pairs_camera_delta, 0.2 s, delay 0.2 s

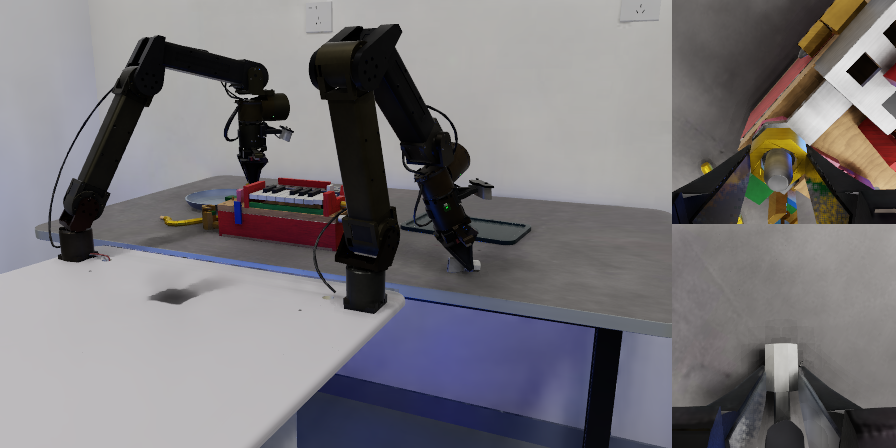R 237 72 1098, 41 86 29, 10 27 -96, 20. L -195 -92 1403, -1 97 25, 27 25 -93, 34. Camera 371, -1 -97 -26

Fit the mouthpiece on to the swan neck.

R: position x=+0 y=+0 z=+0 grip=-3 | L: position x=+4 y=-2 z=+1 rotation rx=+0.3 ry=+48.4 rz=+12.6 grip=-4
